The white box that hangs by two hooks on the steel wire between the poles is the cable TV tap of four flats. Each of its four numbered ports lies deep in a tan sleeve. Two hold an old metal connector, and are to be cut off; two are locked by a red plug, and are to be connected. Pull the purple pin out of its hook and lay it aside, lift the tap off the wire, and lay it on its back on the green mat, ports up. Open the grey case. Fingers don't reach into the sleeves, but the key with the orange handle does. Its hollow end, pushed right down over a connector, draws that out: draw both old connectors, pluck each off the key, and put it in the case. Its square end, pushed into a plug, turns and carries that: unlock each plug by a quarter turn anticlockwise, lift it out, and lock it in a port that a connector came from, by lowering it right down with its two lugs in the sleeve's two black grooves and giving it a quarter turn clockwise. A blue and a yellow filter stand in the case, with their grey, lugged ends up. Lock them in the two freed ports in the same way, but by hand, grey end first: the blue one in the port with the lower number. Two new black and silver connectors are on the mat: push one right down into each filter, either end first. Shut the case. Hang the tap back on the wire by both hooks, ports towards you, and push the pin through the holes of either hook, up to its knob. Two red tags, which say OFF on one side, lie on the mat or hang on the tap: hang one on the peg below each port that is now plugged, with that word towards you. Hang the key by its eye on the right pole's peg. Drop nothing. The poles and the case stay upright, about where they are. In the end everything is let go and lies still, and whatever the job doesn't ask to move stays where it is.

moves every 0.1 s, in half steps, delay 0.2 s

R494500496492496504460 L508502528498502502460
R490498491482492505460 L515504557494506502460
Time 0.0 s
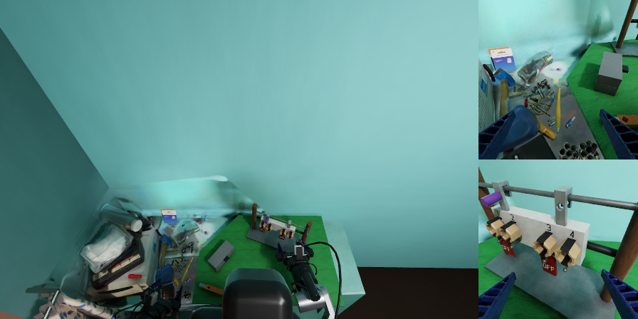C545 R558766376487528595599501513103e579756247 L422767332528528592596499472103e401705217

R490490493480490505460 L522498573494508502460
R492488498488492503465 L515498551498506502471
R494490498488494503477 L517498549498506502484
R490496491482492505491 L517506561494504502494
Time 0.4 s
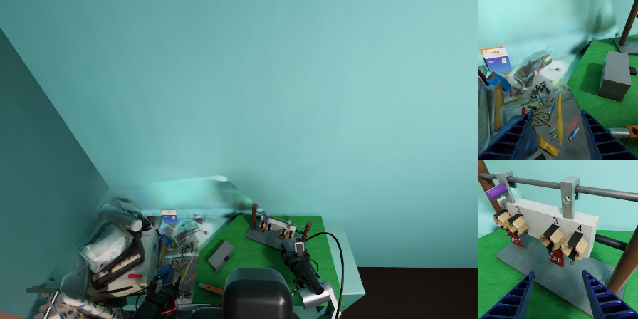C545 R556766375480540590598507518046e585754253 L425768343531532590595500468049e394709225

R488490493482490505500 L520500571494506502500
R492492496486492503500 L515500549496506502500
R492490498486494503500 L515500549496506504500
R490494493480494507500 L517506561492504504500
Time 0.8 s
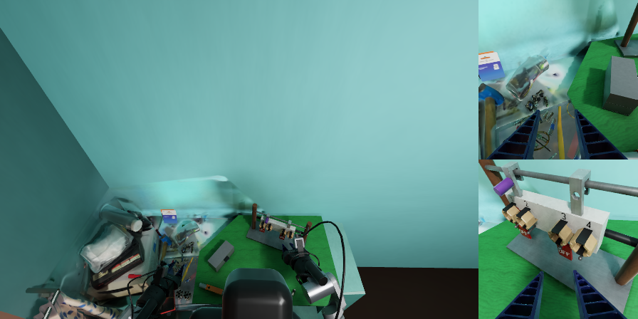C545 R553765373473550582596513523037e592752260 L428768355533536587593500464043e387713238

R488492495478492507500 L522502571492506504500
R496496500488496503500 L514500541494504502500
R490492499482496505500 L522500533488504505500
R480494491468492508500 L534506542475504509500
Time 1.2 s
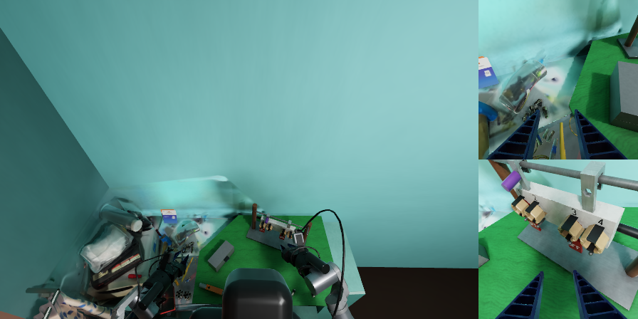C545 R551765371468559574595520525037e596749269 L431769365535541584592500462043e382713251

R478480499466496508500 L546494541471504512500
R474482501465502510500 L547494527469500516500
R466478508472510508500 L549476517469496512500
R461478514476520507500e496462576 L545460512470492506500
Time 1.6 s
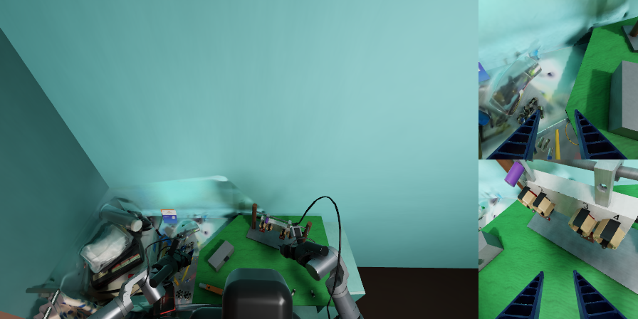C545 R546763370462572558592532522037e597745284 L437771372531559574592499461043e379707270

R463478520492524506500e501468552 L538442508476486503500
R473482523502526500500 L532430504482482499500
R477486515504522500500 L526440501488486497500
R477484515510520501500e497490518 L524440501488482497500
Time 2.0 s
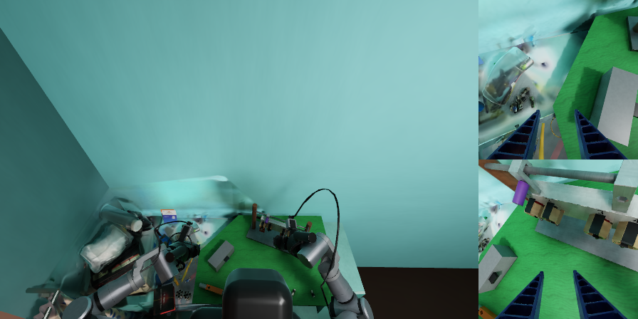C545 R540759374469577556592538499037e596739297 L446761373521576561596495473043e382704290

R481486519514526501500e499490516 L526436495482474495500
R483488513512518499500 L522450499490482497500
R481488515514518499500 L522458501490478497500
R483486523520528499500 L526458493484470495500
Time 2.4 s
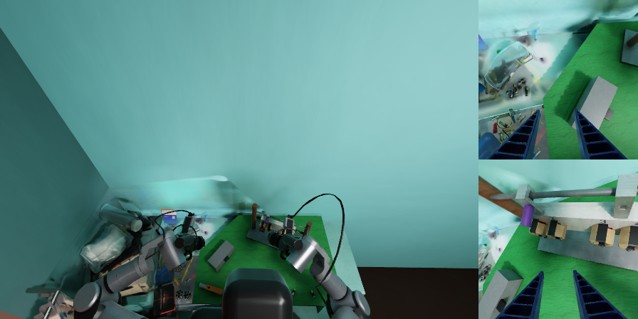C545 R536756377478572566591539487037e593739301 L450750373515581556599491487043e388703303

R477486521524526499500e475506515 L532458496484468495500
R479488519526526499500e477506513 L532472496484466495500
R483488523526526499500 L532488496486466497500e547464553
R479490521526524499500 L532500494486466497500e544458544
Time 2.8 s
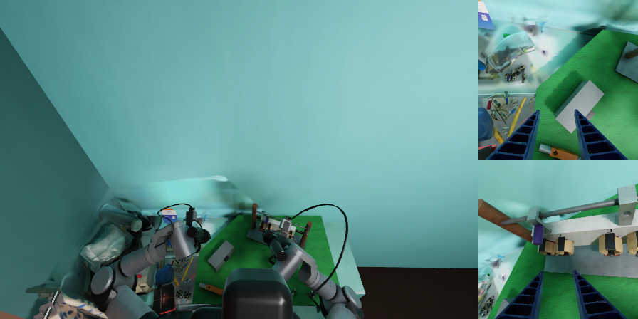C545 R534752383495558581587542474037e587741303 L455743371505588548598487514043e397701315

R485494523524522499500 L526516493488464499500
R485498523522522499500 L530528494488464501500
R490502530518518499500 L530544494488464501500
R492508532512510499500e466518494 L528556494488464501500e547496529
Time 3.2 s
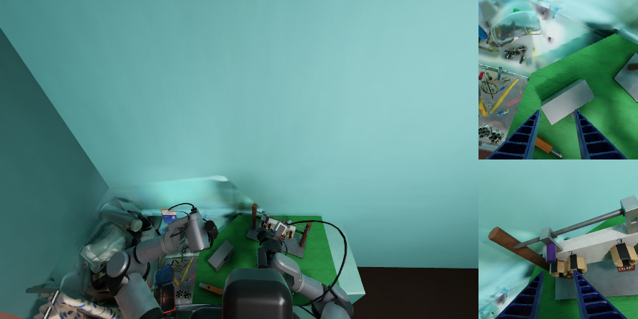C545 R532749389511542590581548468037e580744304 L462746369494592539590488541043e407698324

R502510534506506498500e480514491 L525564491488466503500e541492524
R506516528 L518562495492472506500
R509512527 L516554495494478504500
R503506514 L512544497494482504500
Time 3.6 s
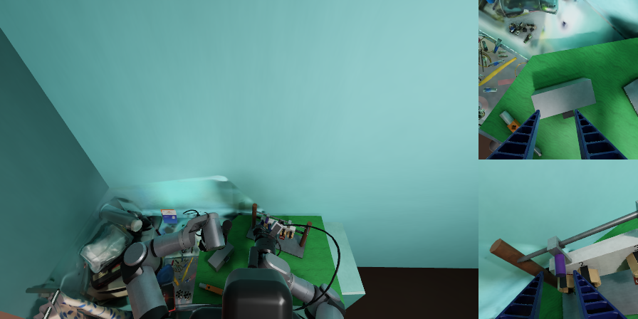C545 R531751395516536592580549467037e575746304 L467758368484594530578493563043e416700330

R502502504 L508538496494484504500e521486511
L506532496496488504500e516476509
L502522502498492504500
L504520498498492502500
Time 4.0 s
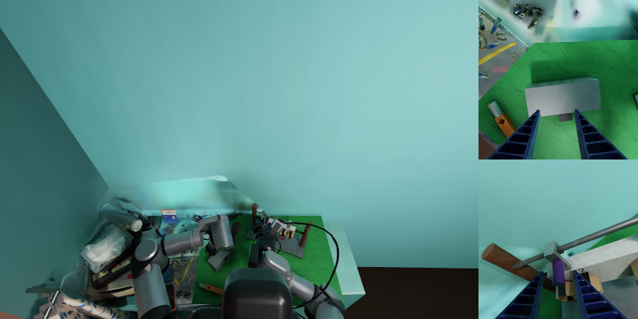C545 R531752397516537592580549466037e575746305 L470765367480595524571497571043e421701332

Re492508492 L504516498498494500500e510482505
Re493510490 L502514498498496502500e508472504
L500508502500496502500
L502510500500496502500
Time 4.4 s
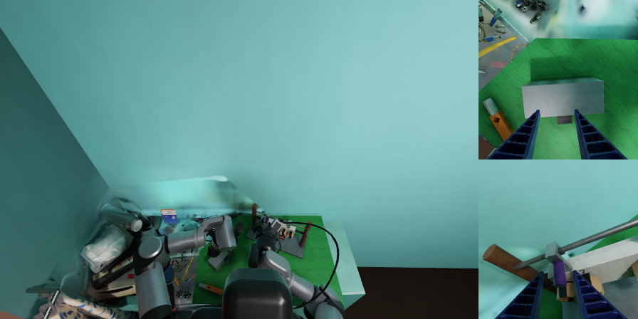C545 R531752397516537592580550466037e574747304 L471769367478595522567499574043e424699333

L502510498500496502500
L502510500498496500500e508478504
L500508500e506472502
L496502504
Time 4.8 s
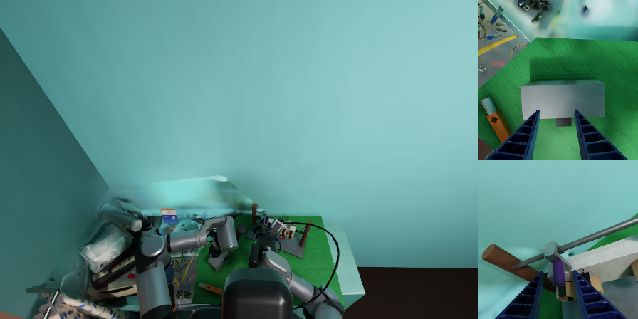C545 R531752397516537592580550466037e574747304 L471771366477595520565500576043e425697334

hold
hold
hold
R500500500500500500463
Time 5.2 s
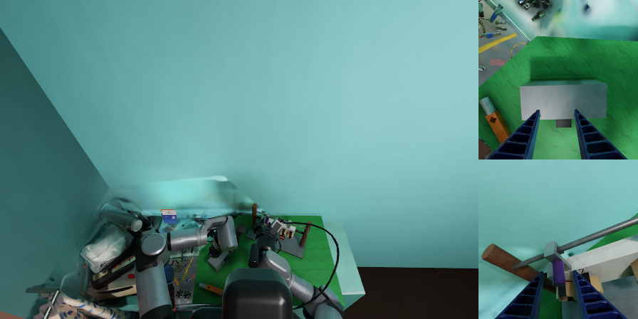C545 R531752397516537592580549466037e574747304 L471772367477595520565500576043e425694334

R500500500500500500463
R500500500500500500478
R502500500500500500488
R502500500500500500488
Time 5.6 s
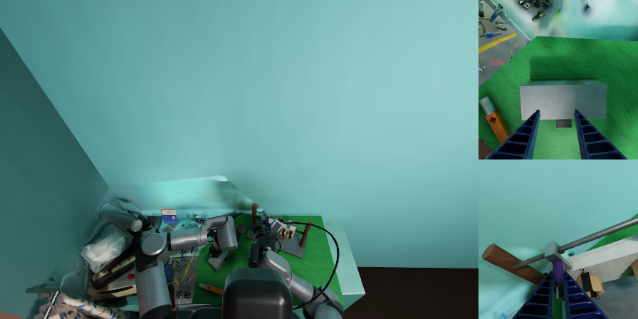C545 R531752397516537592580550466013e574747303 L471772367477595520565500576043e425694334

R500500500500500500488
R495500488
R491500475
R484500467
R482498465 Le506482502
R480500455500498502490 Le506478502
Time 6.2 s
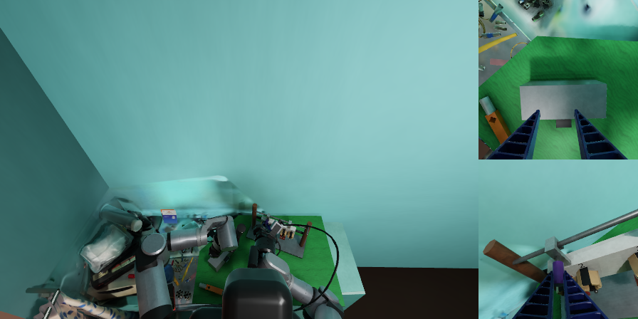C545 R531752394516536592580549466013e573748302 L471772367477595520565500576043e425694334

R477502447500496502490e486522469 L498498502
R489512453496484502490e518520455 L500500500
R502522462494474502490
R524526471494468500490
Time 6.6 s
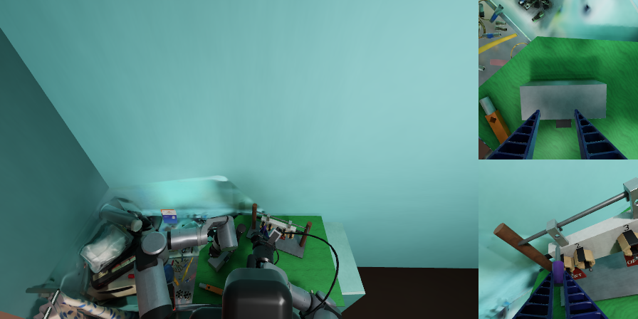C545 R526753384511538592582549470013e576750296 L471772367476595520564500576043e426692334

R525530475492464500490
R537534474494464498490 Le506482500
R540538472494464496490 Le506480500
R544546468493470490490
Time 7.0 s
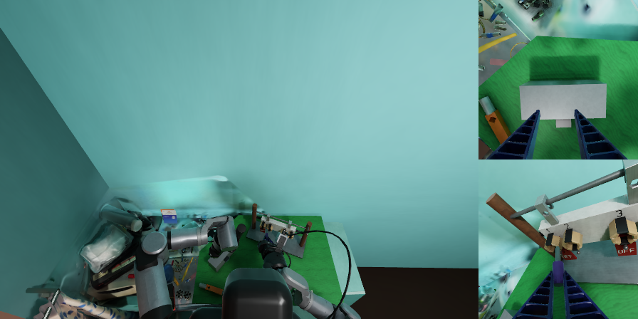C545 R531760378488542590587548490013e594746286 L471772367477595520565500576043e426691334

R544546470495476486490e567444448
R536542472497480488490e546456456
R540544472495488484490 L519510489504498504500
R544548470495492478490 L535520480508498508500
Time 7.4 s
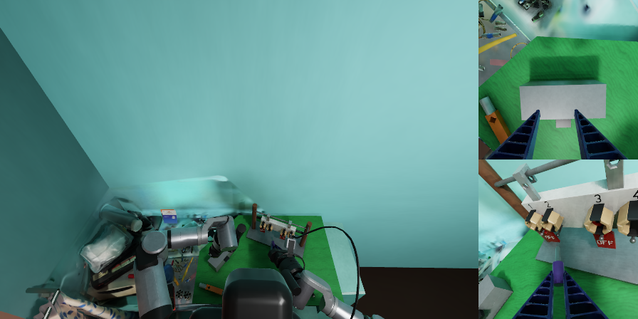C545 R539769372474547584591540506013e610735275 L471772367477595520565500576043e428690334

R540548470495494478490 L541524476507502510500
R542552468493500474490 L535526480506502508500
R544552468492506468490 L533530482506502508500
R523534477493506480490 L519520491504500506500
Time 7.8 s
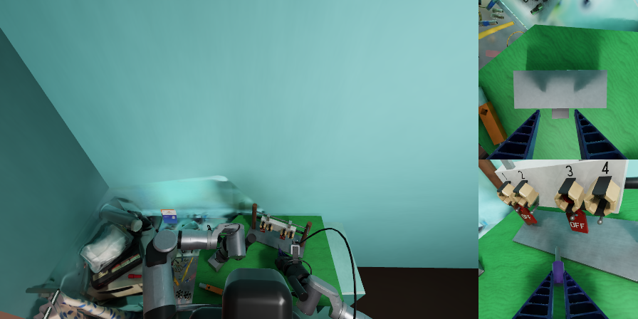C545 R548777367479553582596526508013e614730271 L478776363471593524563500577043e434692336

R515526483495506484490 L504522498e518496501
R521528483495510478490 L496526504e510496501
R513524485495506484490 L498520500
R504522492496504492490 L498518502
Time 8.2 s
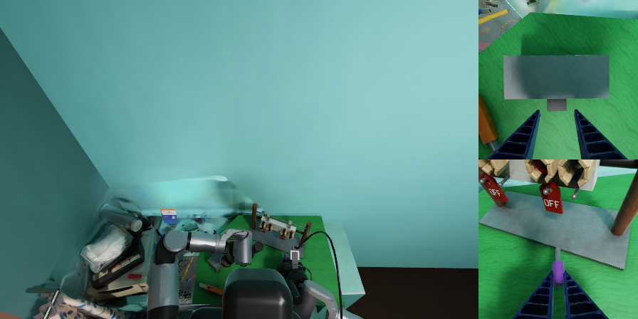C545 R555785363494559580600509501013e612733271 L481781361469591526563500577043e441694337

R506524496498504492490 L498524502
R504528494498502494490 L496524500
R502516496 L498514500
R500514498 L498506502
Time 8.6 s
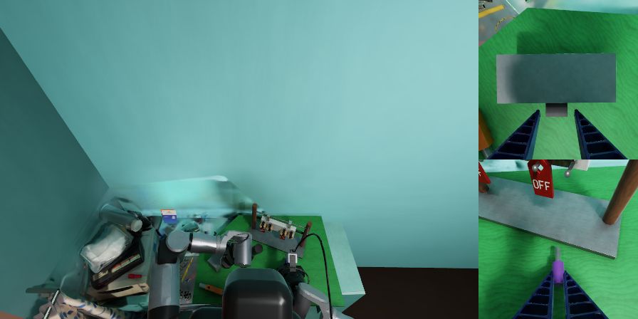C545 R556790361501561579600501498013e609738271 L481785362469591526563500577043e441695337

R498514500
R498516498e491510489
R498514498e491510489
R500510500
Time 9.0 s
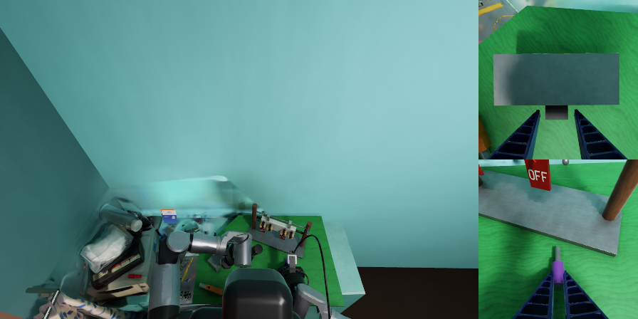C545 R557793361502561579600500498013e608739270 L481786362469591526563500578043e441696337

R500510500
R498510500
R498510498
R498506498
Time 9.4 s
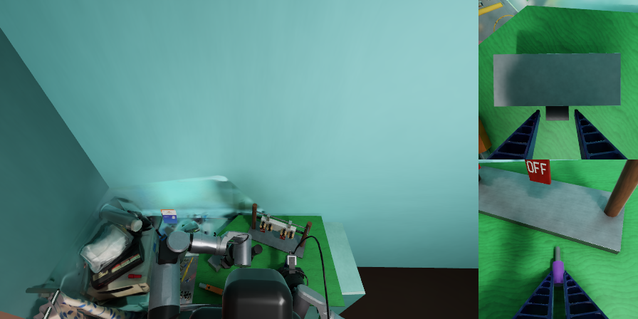C545 R557795361502561579600500498013e607740269 L480786362468591526563500577043e441696337

hold
hold
hold
R498500500500500500540 L500500498500500500495
